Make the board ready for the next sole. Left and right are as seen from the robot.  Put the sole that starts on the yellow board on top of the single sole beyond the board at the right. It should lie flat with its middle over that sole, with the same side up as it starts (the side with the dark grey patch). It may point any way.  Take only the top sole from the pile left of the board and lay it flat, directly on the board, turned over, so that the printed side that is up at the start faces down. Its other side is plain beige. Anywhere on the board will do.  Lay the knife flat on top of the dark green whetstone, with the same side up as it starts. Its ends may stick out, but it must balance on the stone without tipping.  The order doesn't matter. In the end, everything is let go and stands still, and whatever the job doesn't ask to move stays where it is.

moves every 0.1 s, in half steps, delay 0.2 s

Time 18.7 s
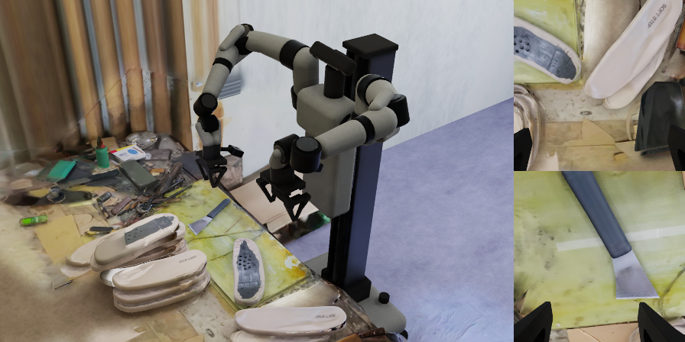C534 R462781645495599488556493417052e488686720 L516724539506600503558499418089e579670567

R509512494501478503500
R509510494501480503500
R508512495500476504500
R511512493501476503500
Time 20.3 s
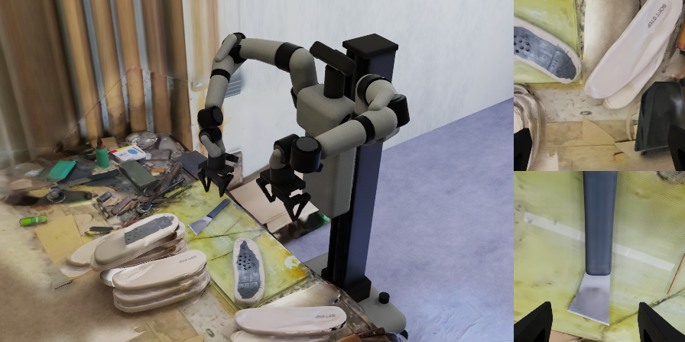C534 R465788642492599485588500452052e482693716 L516724539506600503558499418089e579670567

R498552492
R500560488
R503536495
R499526494
R495528497
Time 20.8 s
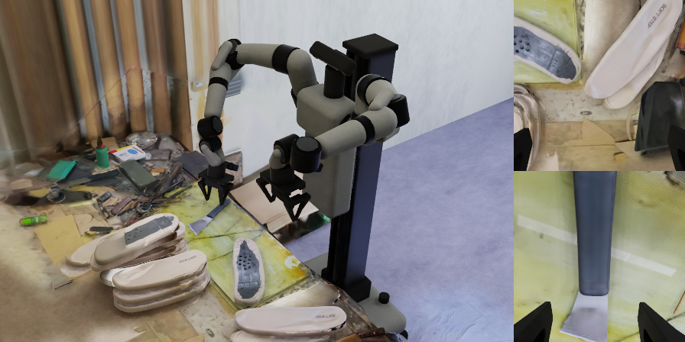C534 R465797640493599485588499452052e479697714 L516724539506600503558499418089e579670567

R495530497502498501500
R498526496
R499516497
R501512498
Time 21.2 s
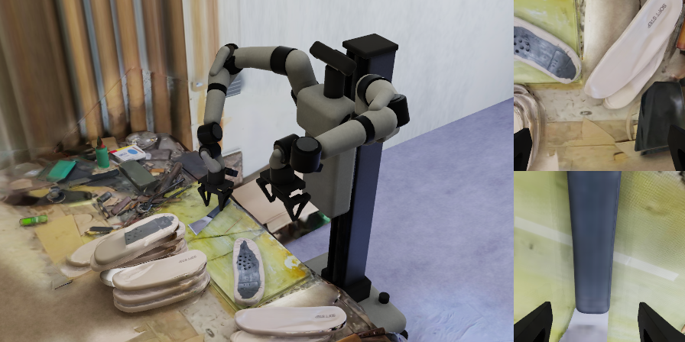C534 R464802640492599485588500453052e477701712 L516724539506600503558499418089e579670567

R498512499
R498514499
R499512497
R499512497
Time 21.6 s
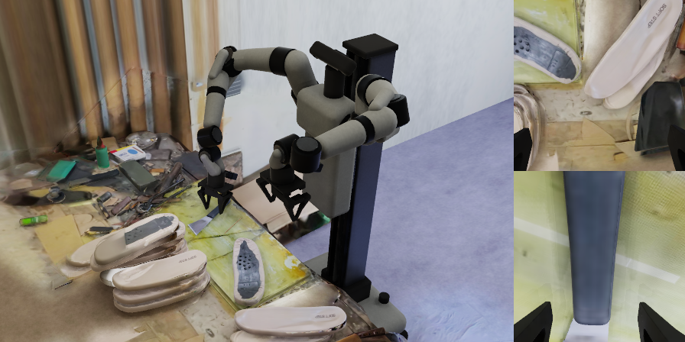C534 R464804639492599485588500453052e477702711 L516724539506600503558499418089e579670567

R499512497
R500508500
R500504500
hold
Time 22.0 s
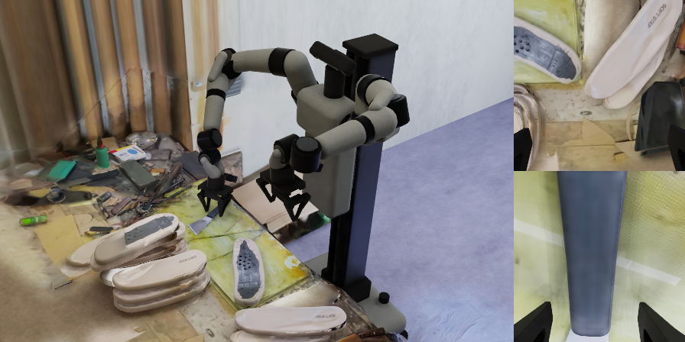C534 R464806639492599485588500453052e476704711 L516724539506600503558499418089e579670567

hold
hold
R500502500500500500460 L508510495500484500500
R500500500500500500460 L514520492498470499500
R500500500500500500462 L521524489500464500500
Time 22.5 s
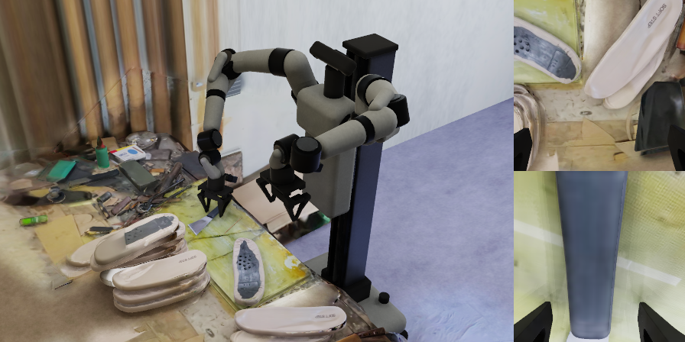C534 R464807639492599485588500453045e476704710 L516724539507600503559499419089e580670567

R500500500500500500475 L522524488499464502500
R497470501500502500475 L520522491499464502500e529490518
R493440503500504500475 L520520491500466500500e523488519
R492440505 L507500493496478502500
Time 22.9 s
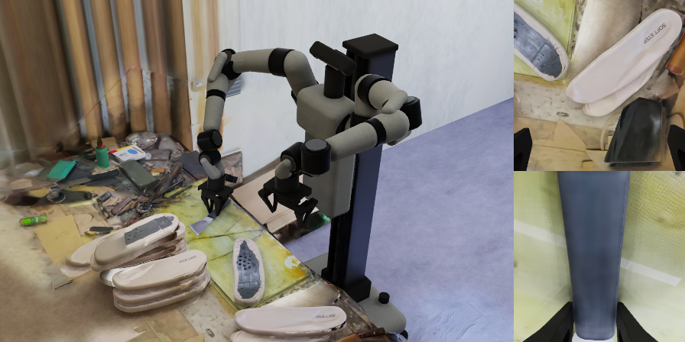C534 R464807639493599485588500453026e476703711 L520731537507600505577498436089e587671567

R470444514500516504490 L500498496497480505500
R462446528502528501490 L512514496499474502500
R460454527502524504490 L515514491498478499500
R454456528501528506490 L512510491497476501500
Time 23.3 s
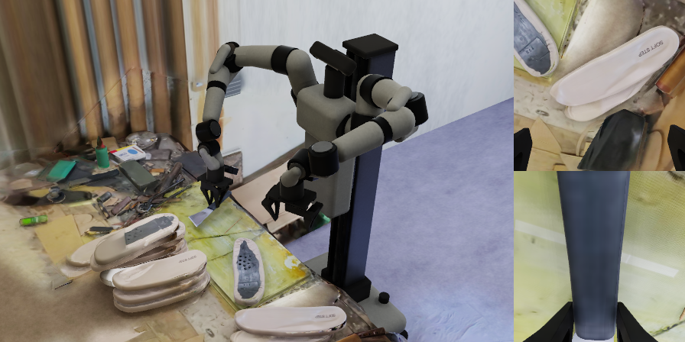C534 R464797640494599486585497447026e478698713 L523734536506600506587498452089e591670569

R452458536502536501490 L512514491498468503500
R437454541502540504490 L519520493499464502500
R436456538501540506490 L520520486497462501500
R445466536501540503490 L515518491497464501500
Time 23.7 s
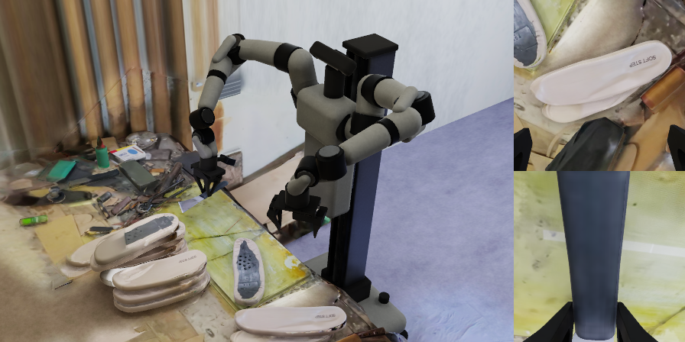C534 R456790646492599488572498431026e482693717 L526739534505600506596497471089e596670571

R445472539501540503490 L514518492498466503500
R445476539502540504490 L515518491498466503500
R449478537502540504490 L515518491499464502500
R449480534501540503490 L514518492499464502500
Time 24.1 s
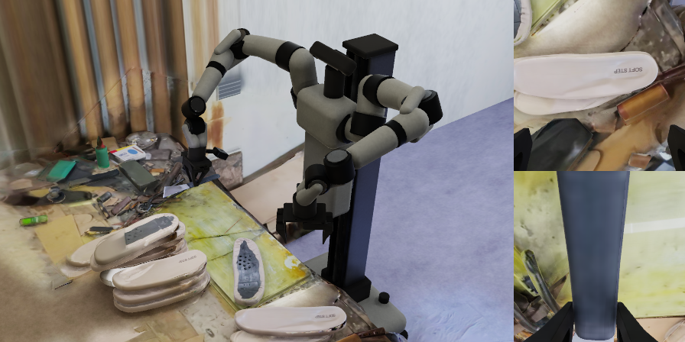C534 R447785653488599491551498414026e485690720 L530744532505600506600495496089e601671573

R449484537501540503490 L514518492498464503500
R451488538502540504490 L514518492498464503500
R454492537502540501490 L515518491499464502500
R455492536502540501490 L514520492499464502500
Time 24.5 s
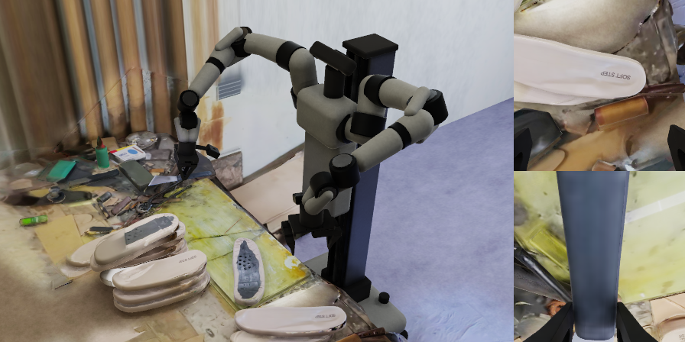C534 R437783659485599495525499403026e487689721 L534749530504600506597495523089e604672574

R454492537502540501490 L514520492496464502500
R460496539501540498490 L514520492497466501500
R457496539503540499490 L512518491499466502500
R457494539503540499490 L515520491499464502500
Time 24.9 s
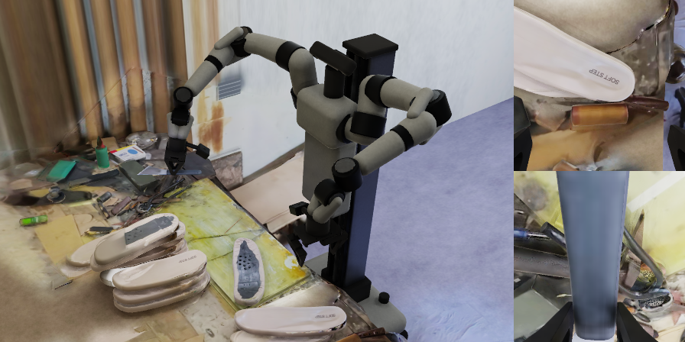C534 R428782664484599499498499400026e487689722 L538754528502600505588496547089e607673575

R457494535501540498490 L517524492499464502500e512512496
R458496533500540500490 L517524492499464502500e511512493
R460498531500538500490 L519528493500464500500
R463498529501538498490 L522530490498462499500
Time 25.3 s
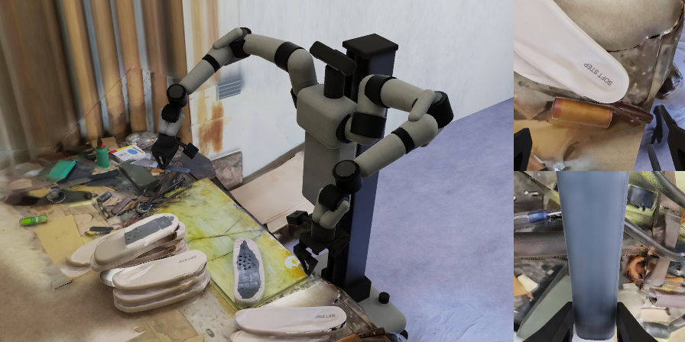C534 R419782672484599504470499405026e486690721 L540758526500600504573498568089e608674575

R461496530501538498490 L516526493499464502500
R462498528501538498490 L518526494500466500500
R461500530501538498490 L519526493498464499500
R458512533499538497490 L517524492498464499500
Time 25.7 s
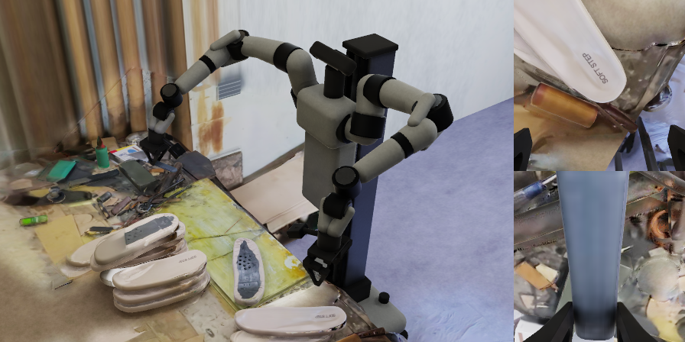C534 R410782679485599508445499416026e484692720 L544763524499600502553499585089e607675574

R453522534499538497490 L516524493500466500500
R461542533500526496490 L512522491499468502500
R471556524500514496490 L513520490497470501500
R480552514499506497490 L512514488498476499500
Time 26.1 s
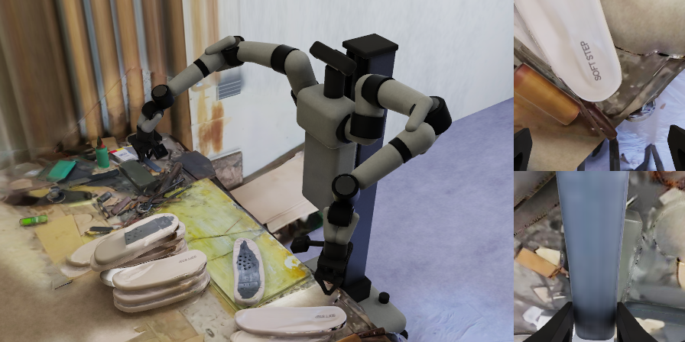C534 R400785686488599512425499434026e480696717 L548769523498600502530498595089e606676572

R482552510 L513526490498474499500
R482550506 L513536490498470499500
R487534502 L513530494499478497500
R498520496 L507528497498490499500
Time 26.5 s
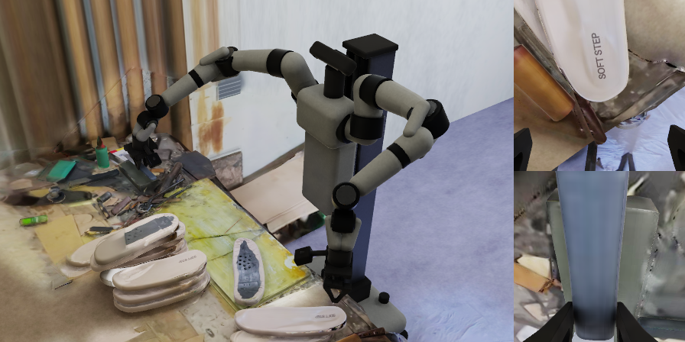C534 R396796691490599513422500438026e476704713 L550774521497600501510499599089e604677569

R497508493 L499528494
R495502497 L499530497500498500500
R495500497 L499524497
R495500497 L495518497499498502500
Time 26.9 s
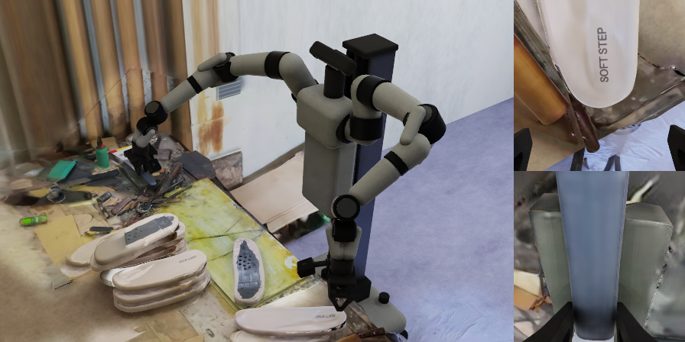C534 R395802691491599513422501438026e474707711 L552780521499600500503500600089e601679567

R496500495 L495514497
R498500496 L495510497
R498498496 L495508497
R497498498 L493506496
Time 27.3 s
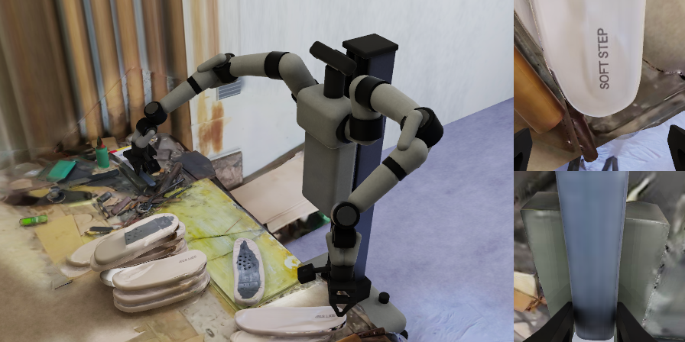C534 R395802691490599513422500438026e474708711 L553785521499600501502499600089e600681565

R497498498 L493506496499498502500
R497498498 L494506494
R498496496 L496504495
R498496496 L495500497
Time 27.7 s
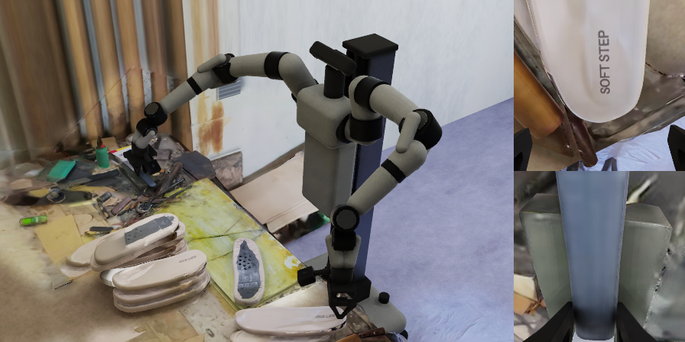C534 R395803691490599513422500438026e474708711 L553786521499600501501499600089e599681564

R498496496 L495498497
R498496496 L495498497
R498496496 L495498497
R498496496 L495496497
R497498498 L495496497
R498498499 L495496497
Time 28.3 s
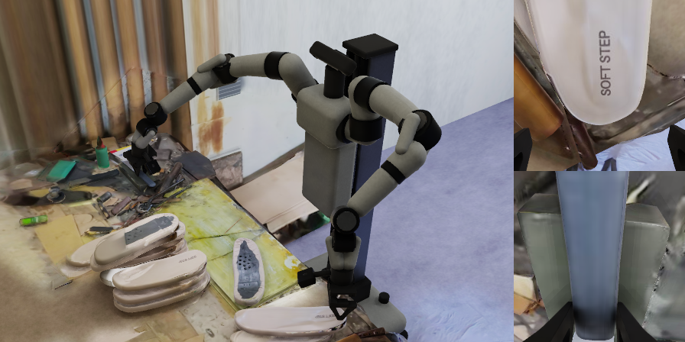C534 R395803691490599512422500438026e474708711 L553787521499600501501499600089e599681564

L495496497
L495496497
L497498498
L497496498
L497498498
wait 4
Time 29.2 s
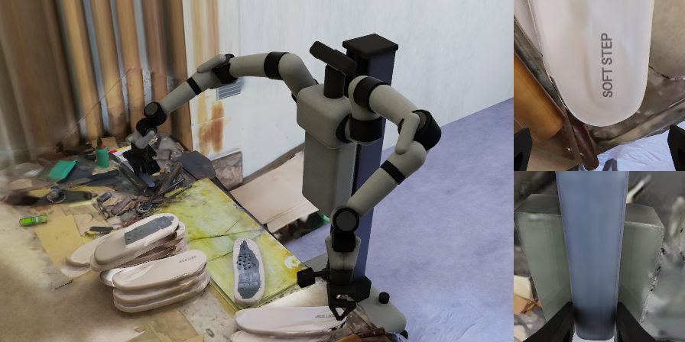C534 R394803690490599512422500437026e474708711 L552787521498600500501500600089e598681564

R500498500500500500540
R500498500500500500540
R500498500500500500540
R500498500501500498538
R500498500501500498524
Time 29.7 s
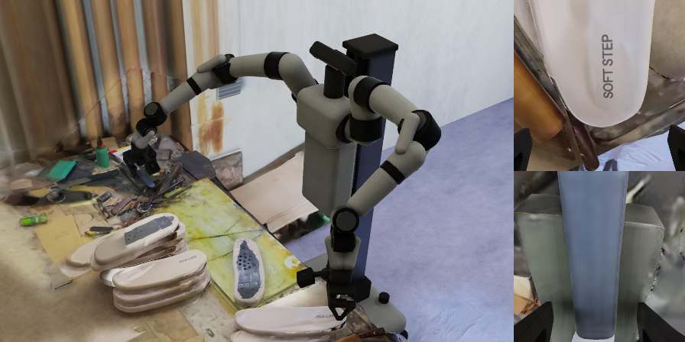C534 R394803690490599512422500437058e474708711 L552787521498600500501500600089e598681564

R502500501500500500511
hold
hold
hold
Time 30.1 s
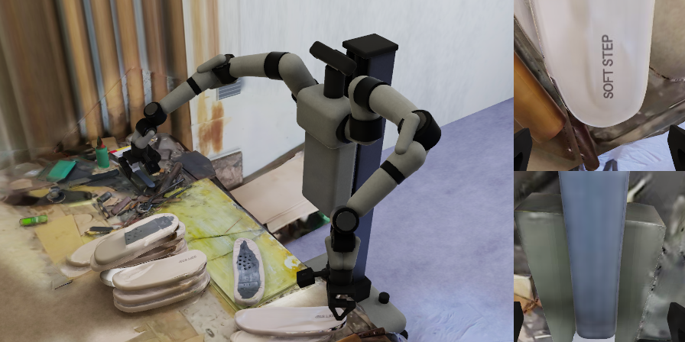C534 R394803690490599512422500437089e474708711 L552787521498600500501500600089e598681564

R499468497
R499440497
R513422490498504499500
R531420479497508498500
R547446466494510494500
R550466460493510496500
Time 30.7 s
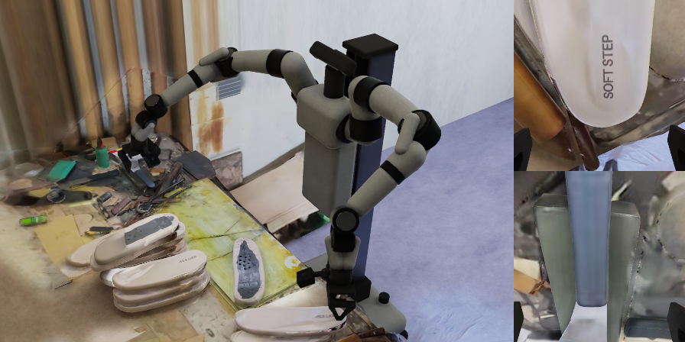C534 R396793687490599510422498437089e476703713 L552787521498600500501500600089e598681564

R555476461493510496500
R535484477496506495500
R530482478495508497500
R544484471493510496500
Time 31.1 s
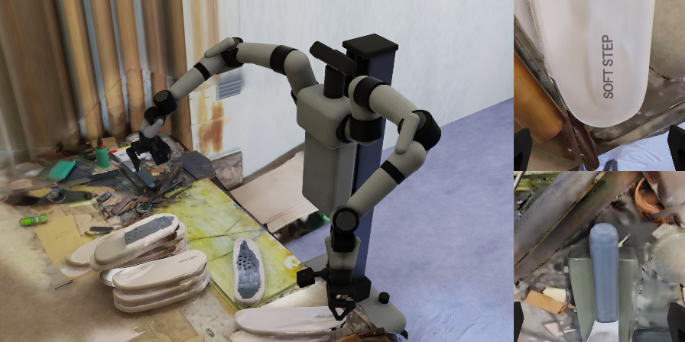C534 R406787678493600505419498441089e480696717 L552787521498600500501500600089e598681564

R556482455491508495500
R532486471495506497500
R532490475496506500500
R545494469494510499500
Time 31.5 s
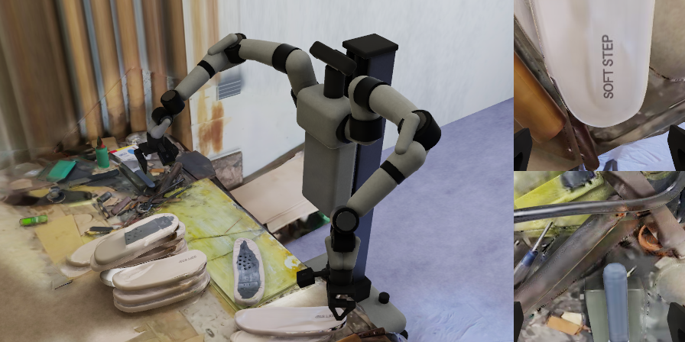C534 R415784670496600501416497446089e482693719 L552787521498600500501500600089e598681564

R562494453491508495500
R534492472494506499500
R534494476494508499500
R544496471493512496500
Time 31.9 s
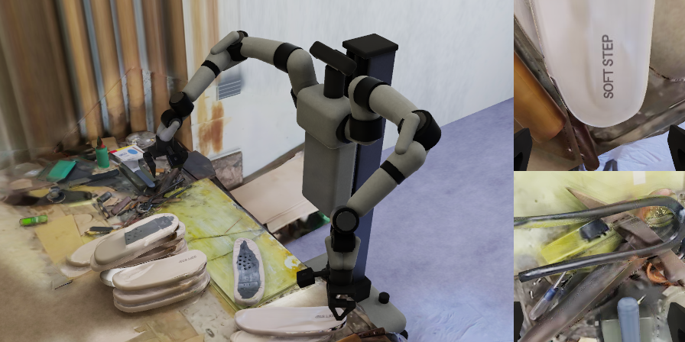C534 R424783663498600497414496450089e484692719 L552787521498600500501500600089e598681564

R559498457491508495500
R537496471494504499500
R537498474495506497500
R547498466493510496500
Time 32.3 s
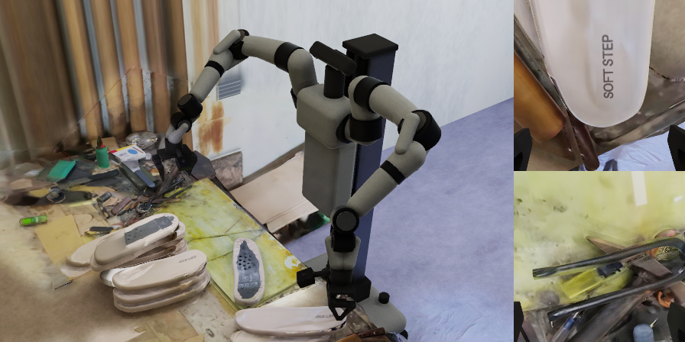C534 R433783656499600492411496455089e485691720 L552787521498600500501500600089e598681564

R563498452491508495500
R537498471495504497500
R537498471495504497500
R549498462492508498500
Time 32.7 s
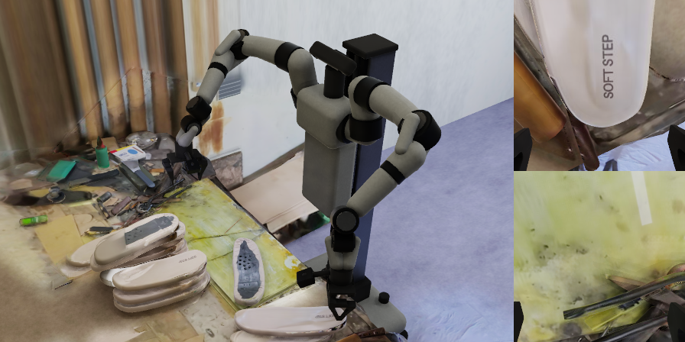C534 R441783650500599487408495460089e485691720 L552787521498600500501500600089e598681564

R564500450491508495500
R542500467496504495500
R539504470496504495500
R548504459493508496500
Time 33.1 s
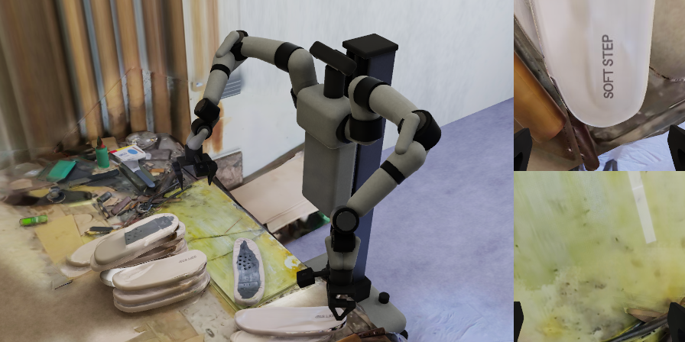C534 R449782643501598482407494464089e484691719 L552787521498600500501500600089e598681564

R563504447490508494500
R541502464493504496500
R537504466495504497500
R543506456493508496500
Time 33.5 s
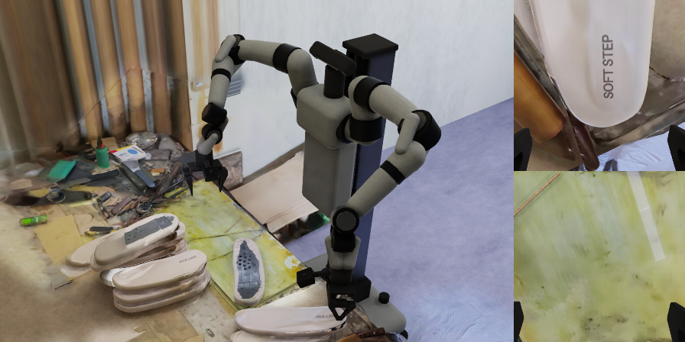C534 R460783634502597477405495469089e481694716 L552787521498600500501500600089e598681564

R561508443491506492500
R543508465494504494500
R538508465495504497500
R542508455493508496500
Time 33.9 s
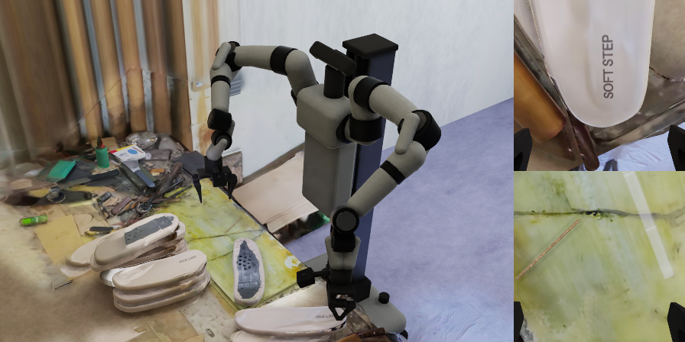C534 R467784626503596472403495474089e477699712 L552787521498600500501500600089e598681564

R558510440491506492500
R542508462494504494500
R537508462494504494500
R540508454493508496500
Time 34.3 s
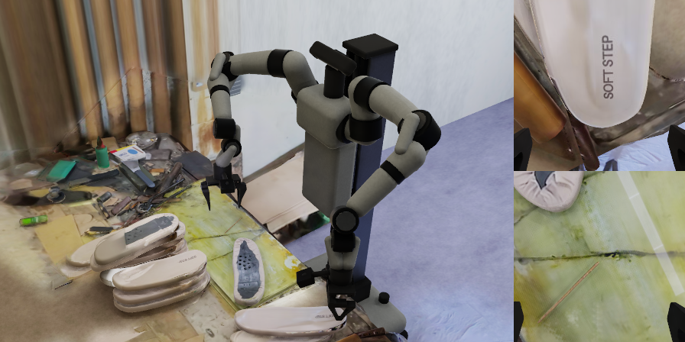C534 R475785617503594467402496479089e473706707 L552787521498600500501500600089e598681564

R552510445493506493500
R539508463494504494500
R528506470495504497500e493510472
R525506471495504497500e494504471
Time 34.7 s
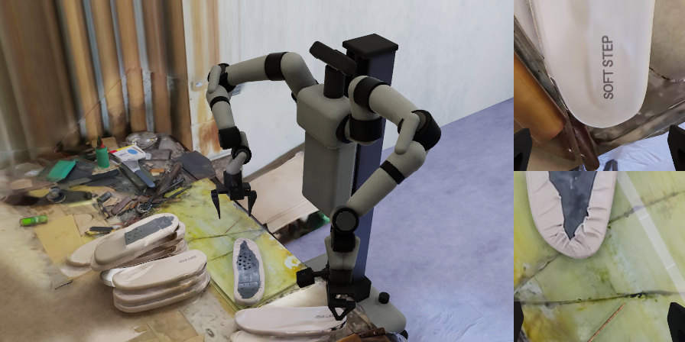C534 R483787609504592462401498484089e471713701 L552787521498600500501500600089e598681564

R527504472498502496500
R518500474497504498500
R517502480
R517502484498502496500
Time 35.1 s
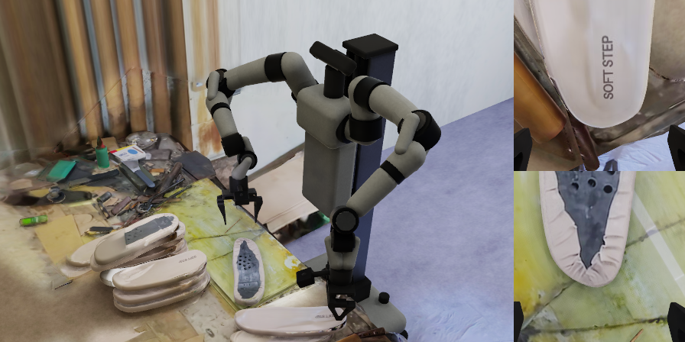C534 R487788604504591459401498487089e470716696 L552787521498600500501500600089e598681564

R513502490
R504496486e500452477
R503496488497502501500e503452476
R505494489
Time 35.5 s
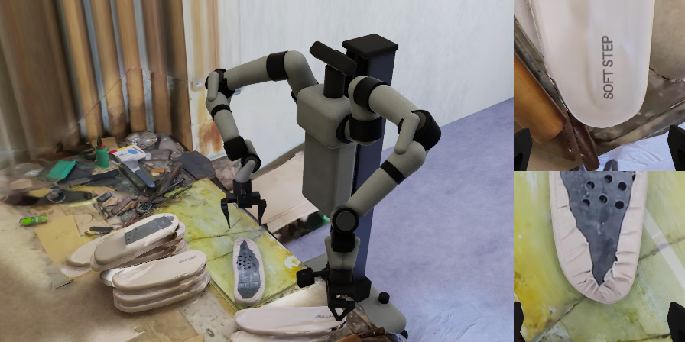C534 R490789601505591458401500489089e470713692 L552787521498600500501500600089e598681564

R506496490
R505500491
R503498495e503478488
R502498497e502482492
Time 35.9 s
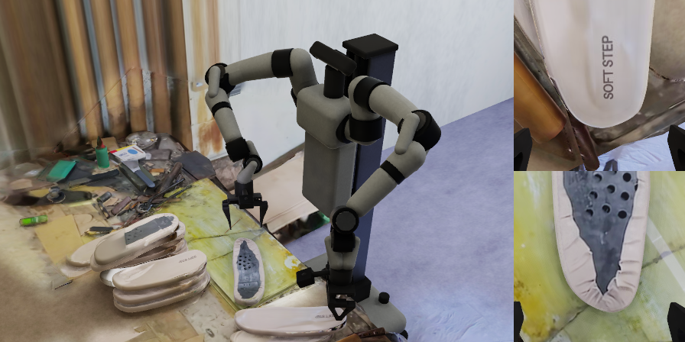C534 R491789599504590457401500489089e470707689 L552787521498600500501500600089e598681564

hold
hold
hold
hold
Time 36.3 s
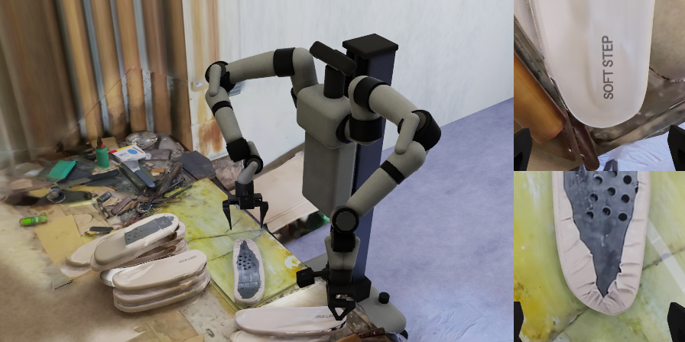C534 R491789599504590457401499489089e470705687 L552787521498600500501500600089e598682564

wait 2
R497524489 L496520502
R494546480 L493542503500498500500
R499538486 L496536507
R509532489 L500530504
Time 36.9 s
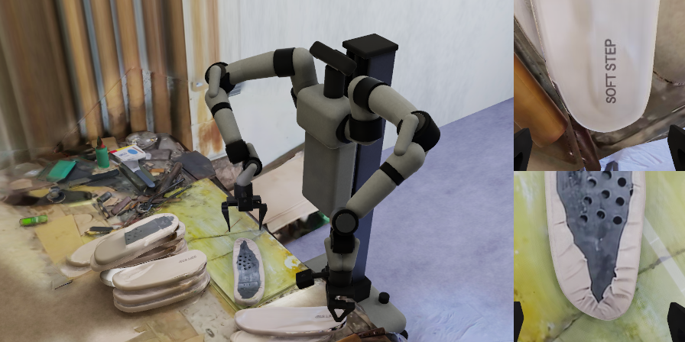C534 R490791597503590457400499491089e470706686 L551790520498600500500500600089e597682563

R507530485e501504475 L497528501
R505524489e503496476 L497522501
R505520491 L500520504
R501512484 L498514499
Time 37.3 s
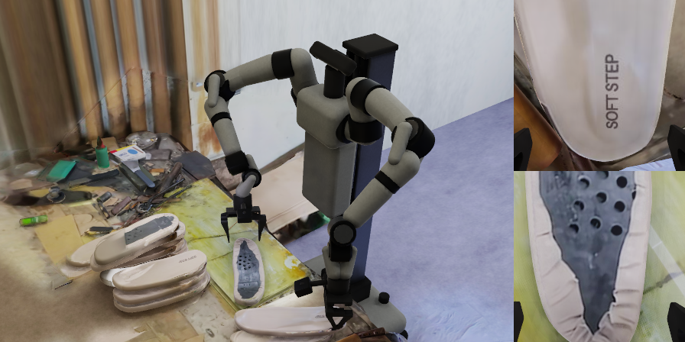C534 R490799595503590457400499490089e470710681 L551796521498600500500500600089e594685560

R504516486 L498514499
R507512493 L497508501
R506510494e502492485 L498506499
R503510495e503488483 L498506499
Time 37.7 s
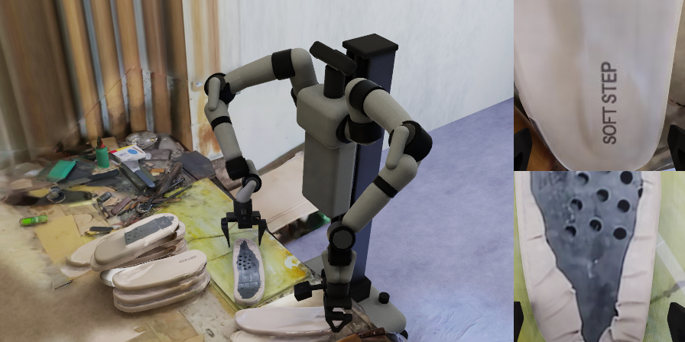C534 R490802594503591458400499490089e470711678 L551799521498600500500500600089e592687559

R503508495 L498506499
R502506492 L499506502
R504506493 L497506501
R504508493 L497506501
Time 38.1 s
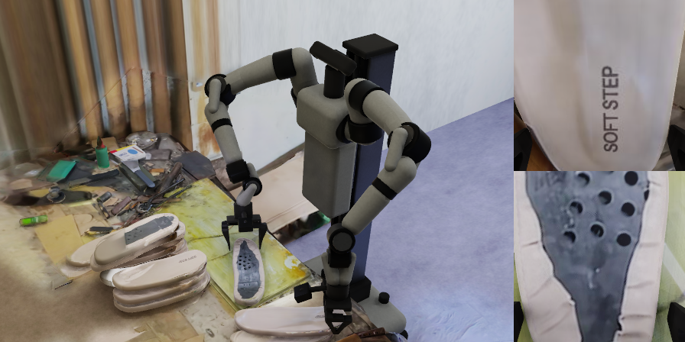C534 R490804593503590457401499490089e470711676 L551801521498600500500500600089e592687559

R506506494e503490488 L498504499
R507504497e504488490
R504500500
hold
